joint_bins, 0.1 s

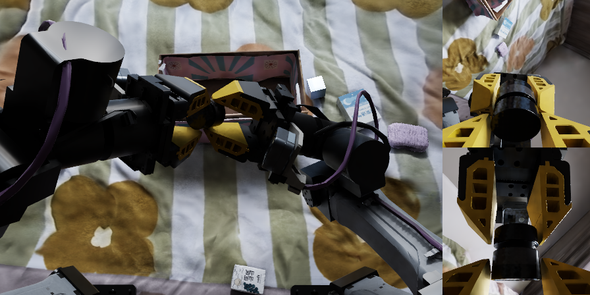R joints 24 74 35 81 -56 -17, 218 -3 419, 4 93 37, 58 -33 75, 35. L joints -41 73 105 -70 13 -105, 205 22 440, 43 -67 -60, 64 -23 73, 34. Camera -8 -4 865, 38 -1 -93, 0 -100 1

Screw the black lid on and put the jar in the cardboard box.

128 128 128 128 128 128 0 128 128 129 128 128 128 65
